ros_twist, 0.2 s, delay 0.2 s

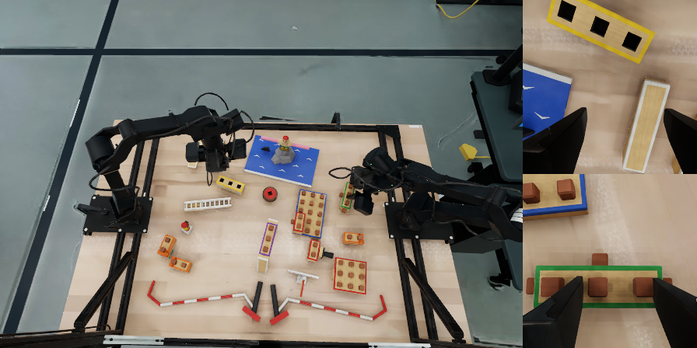R 99 -281 48, 15 47 -87, 96 -29 1, 45. L 172 163 110, 4 -7 -100, -7 100 -7, 53. Camera -307 13 1034, 42 1 -91, 2 -100 0

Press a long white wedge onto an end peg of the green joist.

right_twist: {linear: {x: 0.000, y: 0.000, z: 0.000}, angular: {x: 0.00, y: 0.00, z: 0.00}}
right_gripper: {position: 0.000}
left_twist: {linear: {x: 0.021, y: 0.032, z: -0.020}, angular: {x: 0.05, y: 0.02, z: -0.19}}
left_gripper: {position: 0.053}
